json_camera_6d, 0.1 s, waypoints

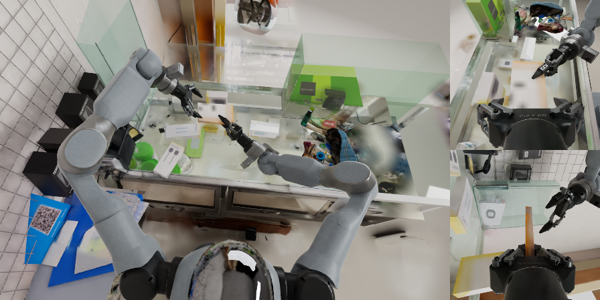R -23 -141 1023, -72 -69 10, 20 -34 -92, 16. L -96 -180 978, 55 30 78, 4 92 -39, 101. Camera 1038, 1 -44 -90
{"right": {"position": [-0.023, -0.141, 1.023], "rotation": [-0.663, 0.641, -0.386, 0.205, -0.341, -0.917], "gripper": 0.016}, "left": {"position": [-0.096, -0.180, 0.978], "rotation": [0.833, -0.243, -0.497, 0.037, 0.921, -0.388], "gripper": 0.101}}

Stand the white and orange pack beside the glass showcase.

{"right": {"position": [-0.024, -0.141, 1.023], "rotation": [-0.663, 0.641, -0.387, 0.205, -0.341, -0.917], "gripper": 0.000}, "left": {"position": [-0.079, -0.170, 1.000], "rotation": [0.834, -0.241, -0.497, 0.035, 0.921, -0.389], "gripper": 0.102}}
